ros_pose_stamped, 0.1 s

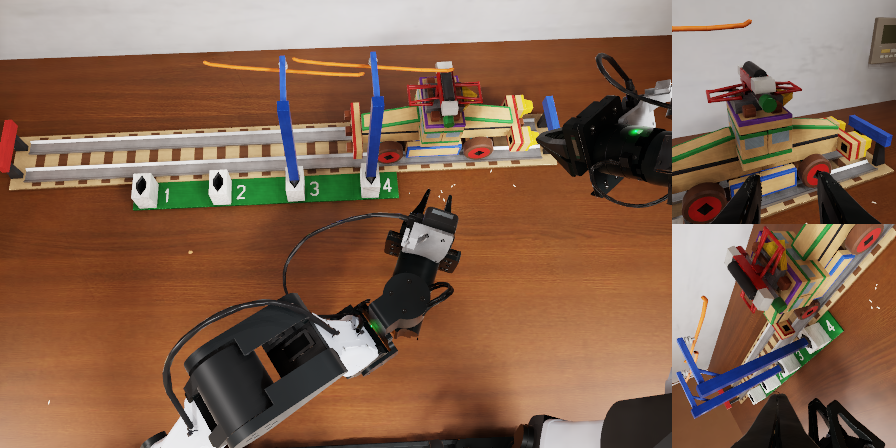R 382 -259 284, 57 47 -67, -53 -41 -74, 0. L 353 -135 166, 93 -36 5, -37 -93 2, 29. Camera 29 22 899, 37 -1 -93, -4 -100 0
right_pose: {position: {x: 0.3823, y: -0.2585, z: 0.2836}, orientation: {x: -0.822, y: 0.400, z: -0.169, w: 0.369}}
right_gripper: {position: 0.0000}
left_pose: {position: {x: 0.3529, y: -0.1349, z: 0.1659}, orientation: {x: 0.679, y: -0.121, z: 0.710, w: 0.142}}
left_gripper: {position: 0.0289}

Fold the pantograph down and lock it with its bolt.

right_pose: {position: {x: 0.3839, y: -0.2588, z: 0.2896}, orientation: {x: -0.820, y: 0.394, z: -0.175, w: 0.376}}
left_pose: {position: {x: 0.3582, y: -0.1302, z: 0.1658}, orientation: {x: 0.680, y: -0.116, z: 0.714, w: 0.123}}
left_gripper: {position: 0.0280}
